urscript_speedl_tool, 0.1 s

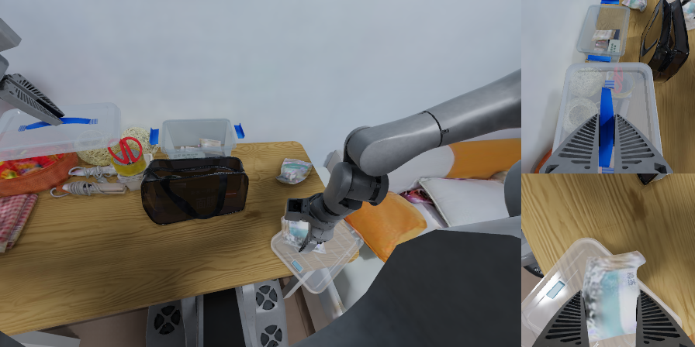R 217 597 304, 2 98 18, 12 -18 98, 89. L -478 364 468, 34 92 20, 40 5 -91, 23. Base. Head -15 49. Camera 633, 10 73 68, 99 -14 0

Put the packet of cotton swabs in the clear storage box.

speedl(in_tool([0.000, -0.021, -0.001, 0.07, 0.00, 0.00]), a=5) # right
rq_move(79) # right
speedl(in_tool([0.000, 0.000, 0.000, 0.00, 0.00, 0.00]), a=5) # left
rq_move(214) # left
set_base([0.000, 0.000, 0.00])
set_head([0.00, 0.00])
